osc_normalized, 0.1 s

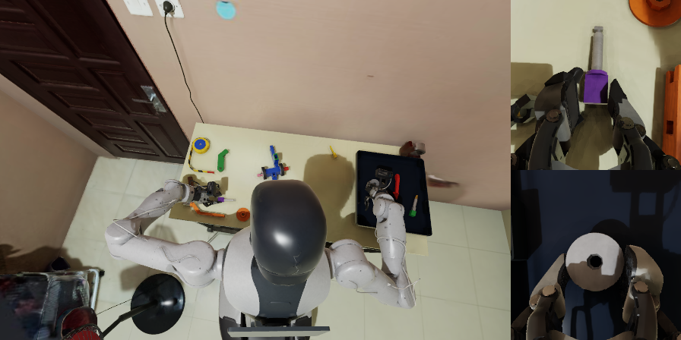R 367 -552 47, 67 -19 -72, -26 -97 1, 52. L 303 251 30, -1 -81 -59, -100 0 2, 24. Camera 26 56 1227, 34 1 -94, -1 -100 -1

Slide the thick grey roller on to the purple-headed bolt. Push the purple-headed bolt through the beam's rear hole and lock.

[0.005, -0.001, 0.014, -0.004, -0.005, 0.002, 0.83, 0.000, 0.000, 0.000, -0.002, -0.003, 0.002, 1.00]
